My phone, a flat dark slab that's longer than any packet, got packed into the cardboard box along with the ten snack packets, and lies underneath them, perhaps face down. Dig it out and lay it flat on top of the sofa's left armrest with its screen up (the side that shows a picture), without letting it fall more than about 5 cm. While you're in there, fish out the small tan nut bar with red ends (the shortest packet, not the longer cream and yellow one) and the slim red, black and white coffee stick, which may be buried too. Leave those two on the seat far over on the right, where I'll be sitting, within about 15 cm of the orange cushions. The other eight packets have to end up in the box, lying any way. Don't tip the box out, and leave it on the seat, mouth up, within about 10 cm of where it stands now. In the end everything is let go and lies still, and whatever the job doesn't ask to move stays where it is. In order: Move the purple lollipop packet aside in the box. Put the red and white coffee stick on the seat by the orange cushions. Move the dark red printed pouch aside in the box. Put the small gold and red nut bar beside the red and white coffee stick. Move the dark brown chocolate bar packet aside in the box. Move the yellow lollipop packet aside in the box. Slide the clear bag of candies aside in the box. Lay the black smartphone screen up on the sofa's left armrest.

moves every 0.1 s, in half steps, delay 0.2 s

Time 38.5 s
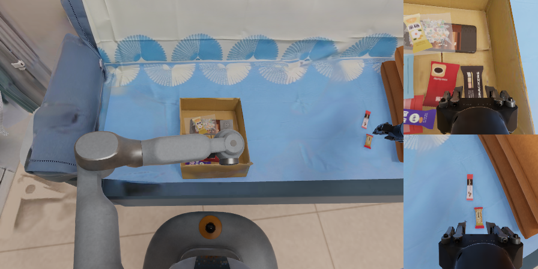C566 R671718345517593531589500454043e629604247 L525739336511596527599488500054e430645300

hold
hold
L501484499
L501466499
L483434517504494504494
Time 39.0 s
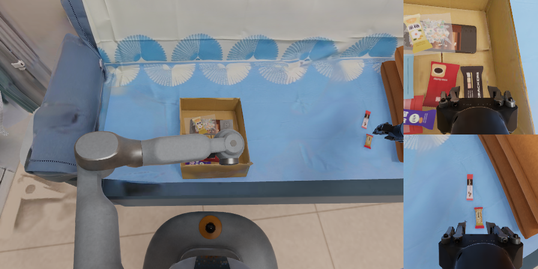C566 R671718345517593531589500454043e629604247 L524739336511596527599488500061e430644300

L465414533509490508494
L435436562519480512491
L410468580524472518494
L396492577525470521500
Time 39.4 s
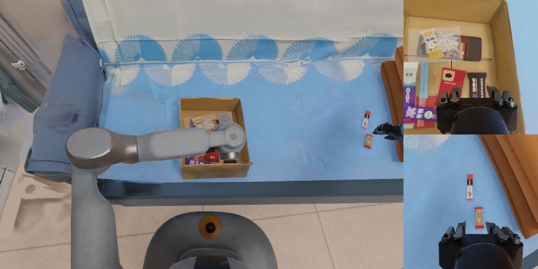C566 R671718345517593531589500454043e629604247 L519727340505595531600492506056e429638300

L401492577525472521500e500468500
L426494557517480514500e504468501
L450492541513486510500
L478494520507494504500
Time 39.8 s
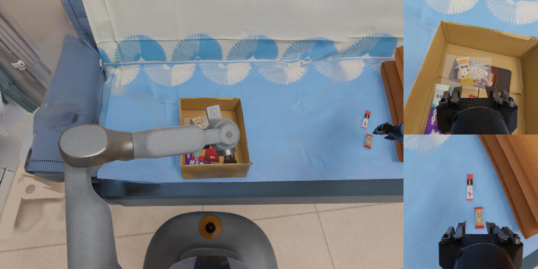C566 R671718345517593531589500454043e629604247 L501724355486588545597502525051e428633299

L493498507
hold
hold
L497512509
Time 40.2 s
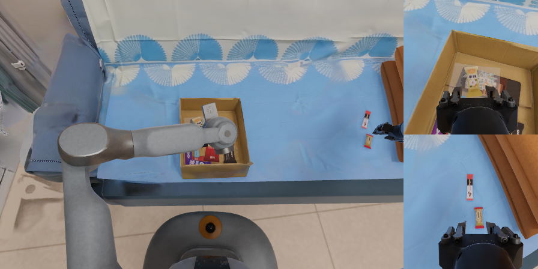C566 R671718345517593531589500454043e629604247 L496724358482586548596504529051e428632299

L495524514
L489546523
L488558530
L486548523
L489532514e511506503
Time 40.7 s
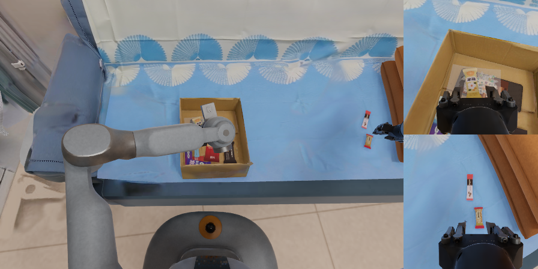C566 R671718345517593531589500454043e629604247 L496729362482585549596503528051e429634300

L496518510e511498503
L495514509
L497506506500498500494
L499504501500498500494
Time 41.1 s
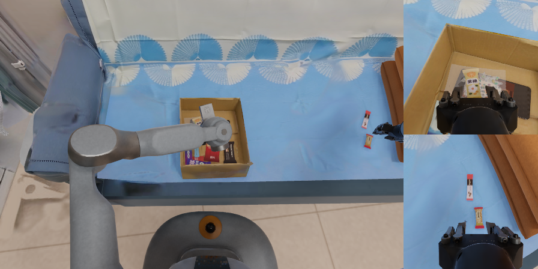C566 R671718345517593531589500454043e629604247 L494735365482586549596504529051e430636300

L501502499500500500488
L500502497500500500488
L500502497499500501488
L500502497499500501488
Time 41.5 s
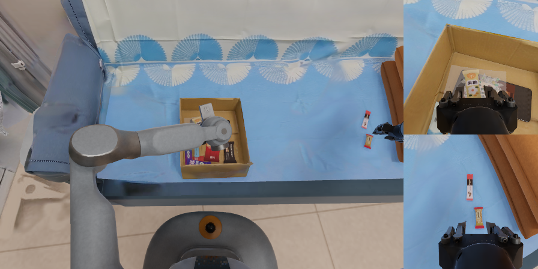C566 R671718345517593531589500454043e629604247 L494736366482585549596504529041e430636300

L500502500500500500488
L499502499500500500488
L499502499500500500494
L499502499500500500494
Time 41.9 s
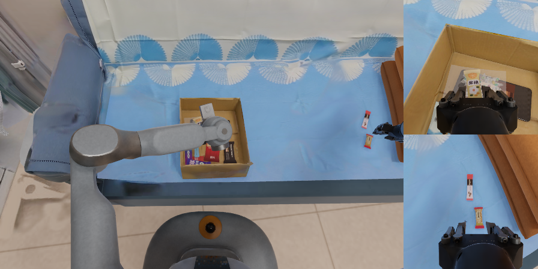C566 R671718345517593531589500454043e629604247 L494736366482585549596504529034e431636300

L500494497500500500494
L500484494500500500504
L508470488
L515460484
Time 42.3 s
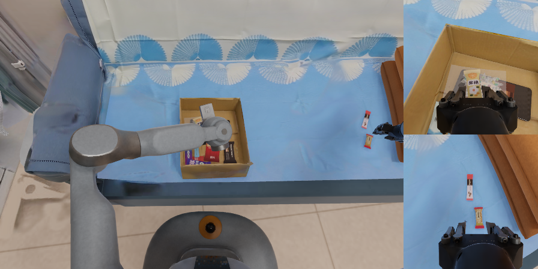C566 R671718345517593531589500454043e629604247 L494735365482585549596504529034e431636300

L519462485
L518470487
L510484493
L506494497
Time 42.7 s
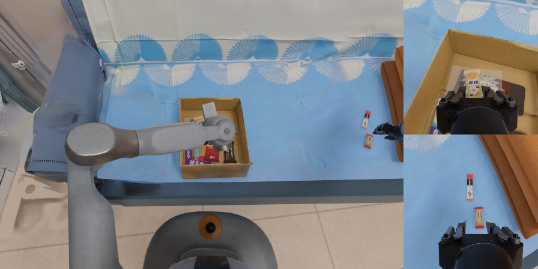C566 R671718345517593531589500454043e629604247 L496729363481585549596504529034e430633300

hold
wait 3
L514494488497502497500
L525492477496506493500
L561494448490516485500
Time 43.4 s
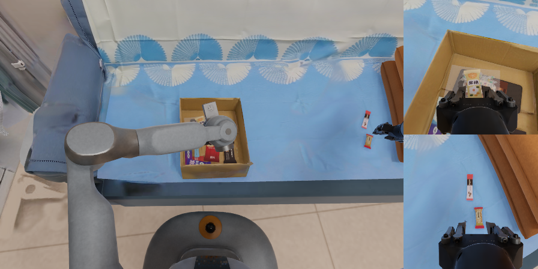C566 R671718345517593531589500454043e629604247 L497728362482586548596504529034e430632300

L586498422485524478500
L603498407484530473500
L602502404485530472500e477536495
L576518429490522479500e487544496
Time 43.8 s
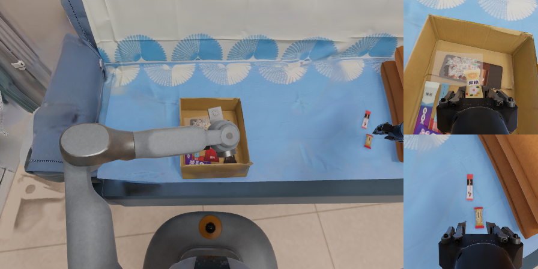C566 R671718345517593531589500454043e629604247 L510727350498590543598494517034e428633300

L548538452491514486500
L518536478496506493500
L504528493
L499516499500500500516
